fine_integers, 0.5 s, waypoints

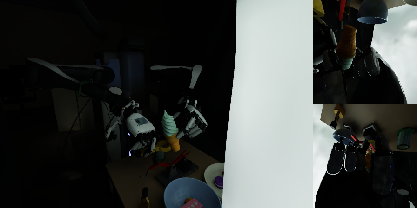R 392 -121 104, -3 62 -78, -100 -4 2, 17, tips 49 90 60, 51 49 64, 27 74 -2, 39 71 -18, 48 69 -36. L 458 -37 182, 0 -100 -7, 99 -1 10, 47, tips 32 -115 65, 36 -34 74, 25 -74 9, 40 -72 -4, 57 -69 -15. Camera 821 -345 411, -81 53 -25, 55 84 0
39193,-12112,10362,-18699,18150,6689,1695,4850,9032,5966,5099,4872,6424,2728,7371,-235,3925,7132,-1786,4792,6874,-3609,45788,-3708,18224,13107,11776,-11024,4721,3168,-11503,6525,3577,-3440,7385,2516,-7404,871,4049,-7237,-434,5696,-6916,-1541

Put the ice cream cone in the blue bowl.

38274,-14206,7614,-18707,18148,6674,0,4870,9028,5951,5099,4880,6420,2722,7370,-240,3921,7132,-1790,4782,6871,-3618,51452,-6313,17087,15654,12337,-9753,0,3169,-11503,6525,3577,-3441,7384,2516,-7404,871,4048,-7237,-436,5693,-6916,-1545
